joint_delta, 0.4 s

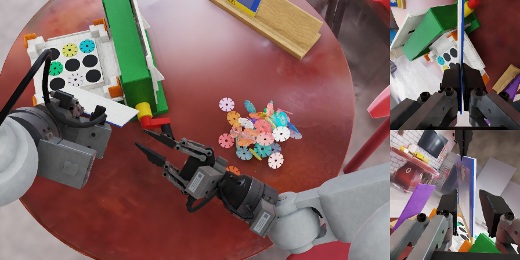R joints -73 29 -22 115 -13 20 54, 385 -143 232, 88 39 27, 22 -84 49, 26. L joints -44 -60 72 -112 -6 18 47, 471 -85 284, 39 -44 -81, -35 74 -57, 4. Camera 93 -8 971, 31 -26 -91, -65 -76 0

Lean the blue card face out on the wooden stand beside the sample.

R497507501500492495501501 L473461516495566477544496
